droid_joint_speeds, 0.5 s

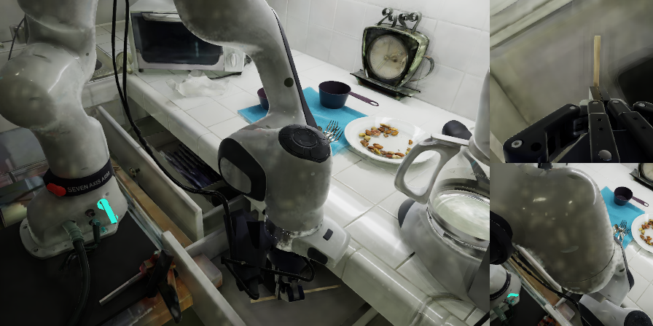R joints -38 21 -25 -142 26 159 -56, 179 -422 93, -1 2 -100, 49 87 1, 4. Camera -131 -672 691, 52 60 -60, 76 -65 1

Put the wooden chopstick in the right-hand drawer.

[-0.12, 0.15, 0.15, 0.08, 0.08, 0.09, -0.11, 1.00]
